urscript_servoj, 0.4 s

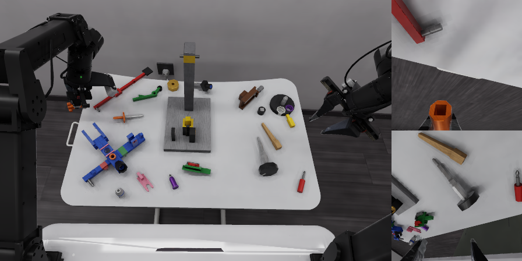R joints -14 100 79 -74 -25 25, 306 -309 187, 1 44 -90, -66 -67 -34, 38. L joints -3 141 119 -79 -20 60, 428 337 72, -21 34 -92, -91 -41 5, 16. Camera 0 -1 700, 48 -2 -88, 1 -100 3
servoj([-0.2503, 1.7384, 1.3874, -1.2989, -0.4397, 0.4368]) # right
rq_move(146) # right
servoj([-0.0468, 2.4628, 2.0784, -1.3830, -0.3434, 1.0534]) # left
rq_move(210) # left

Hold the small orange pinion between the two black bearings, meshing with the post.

rq_move(142) # right
servoj([-0.0129, 2.4410, 2.0170, -1.4657, -0.2888, 0.7266]) # left
rq_move(255) # left
